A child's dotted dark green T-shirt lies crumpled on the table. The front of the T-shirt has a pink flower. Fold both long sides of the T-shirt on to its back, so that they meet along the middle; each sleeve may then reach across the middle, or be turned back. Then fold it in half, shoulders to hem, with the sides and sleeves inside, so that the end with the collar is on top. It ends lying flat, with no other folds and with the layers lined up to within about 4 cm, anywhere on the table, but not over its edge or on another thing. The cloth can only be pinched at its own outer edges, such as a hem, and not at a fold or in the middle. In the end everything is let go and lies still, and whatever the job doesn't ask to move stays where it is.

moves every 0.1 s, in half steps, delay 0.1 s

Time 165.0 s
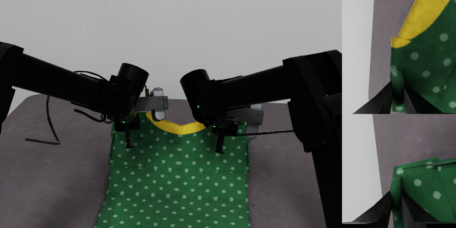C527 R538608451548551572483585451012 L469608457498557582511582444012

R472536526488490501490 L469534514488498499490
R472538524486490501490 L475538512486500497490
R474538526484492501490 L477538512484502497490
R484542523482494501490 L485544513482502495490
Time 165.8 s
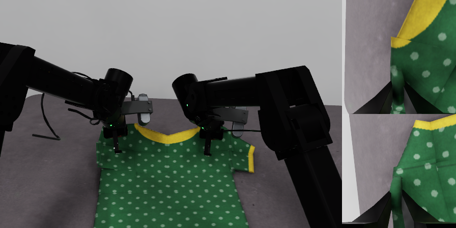C527 R531623463540566564486573433012 L461623465501572570515569429012

R509550513478498504490 L511550515478506496490
R517546511480500503490 L519546515476506498490
R523546508480500503490 L523546512476506498490
R514530503486498501531 L516532503482504499531
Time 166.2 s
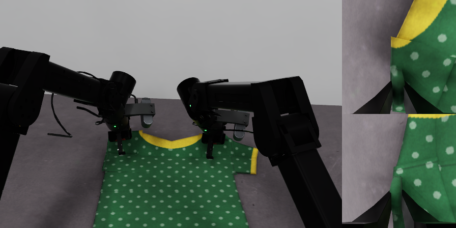C527 R533630466538573557484566426012 L464630469505578562514561422012

R506516496492498501531 L504520494490500501531
R498506494496498500522 L499510492494500500523
R498504496 L500506494496500500505
R498504496 L500506494
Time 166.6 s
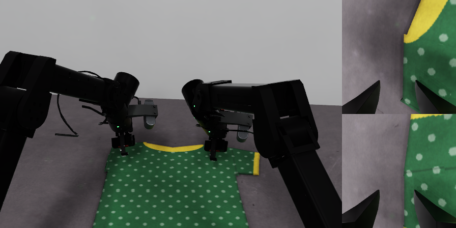C527 R535633466537576554484562424041 L465632470505581558513557419041

R498502496 L499508492
R498502496 L500506494
L502506496
L502504498
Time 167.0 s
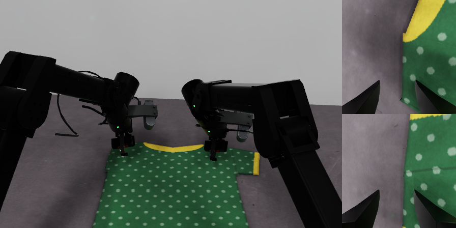C527 R535633466537576554484562423041 L465633469505582557513556418041

hold
hold
hold
hold
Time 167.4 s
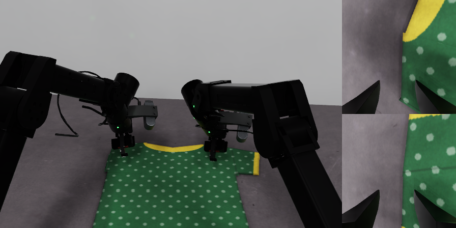C527 R535633466537576554485562423041 L465633469505582557513556418041

hold
R493474488485472487500 L506472477499480486500
R484448475468444476500 L511442457498460474500
R487436457462424469500 L505430425499444462500
R494440442464418469500 L493432406501434456500
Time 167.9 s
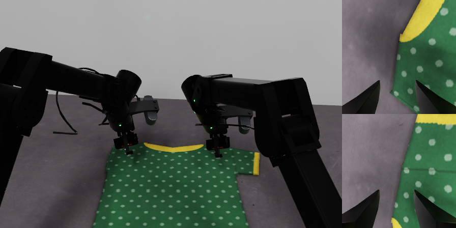C527 R533629462532580551507551415041 L466628462505583556530552420041

R503464432464416469496 L480456395501428454495
R507478427466414470500 L476470391503426454495
R513488427470412472494 L472486394505426452494
R513492431474410474500 L470492396505426452500
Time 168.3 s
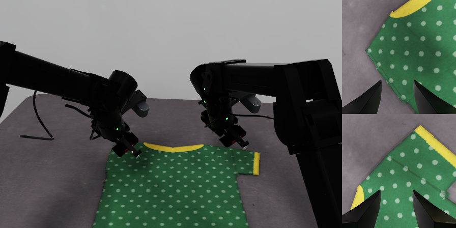C527 R534623448521587544558525423037 L463623439504583555573536441037

R514504437478410477500 L471504404507428453500
R512512439480408479500 L473512410507432455500
R510526447485408481500 L479522431507440461500
R507536455487406483500 L484524451510448465500
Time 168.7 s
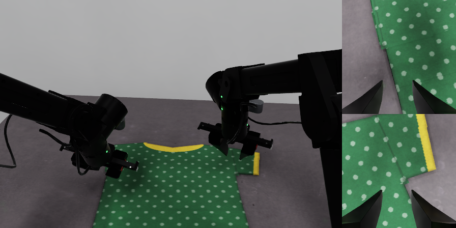C527 R537626433510593536593504464034 L459627418502583555597512478034

R503520482495440490500 L491508481511468479500
R498498502502474498500 L494490502509484491500
R495486512506492502500 L497482512510494497500
R497486510506498504500 L497486510508496499500
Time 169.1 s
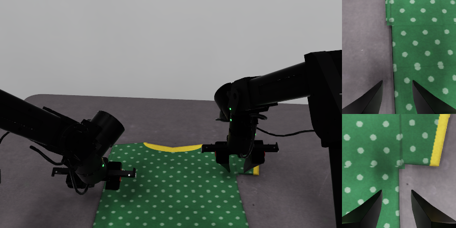C527 R538631428504595531600497496034 L458631412502583556600501495034

R497486510506500504500 L495486510508496499500
R499486510506500504500 L495486508508498501500
R499492508 L496490506
R500496506 L498496504
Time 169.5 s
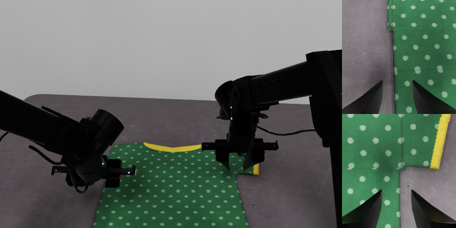C527 R538630429503594533600498497034 L457629414501581559600501496034

R498498502
hold
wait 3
R500516500 L502518498500498500500
R498532500 L504538496500496500500
